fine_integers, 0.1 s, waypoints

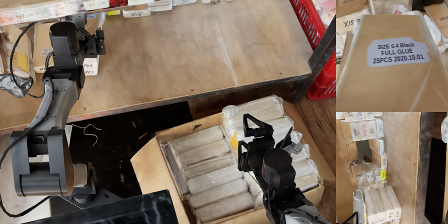R 312 1 374, 70 64 -32, -29 -16 -94, 98. L 350 519 432, 80 44 -41, 47 -88 -1, 93. Camera -119 -2 1261, 39 21 -90, 47 -88 0
31209,72,37412,-17345,8541,-5092,9820,35049,51889,43166,-23592,-5826,-15171,9346

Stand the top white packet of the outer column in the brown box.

31209,72,37412,-17376,8560,-5137,9820,36466,43001,45268,-24859,-2695,-16999,7018
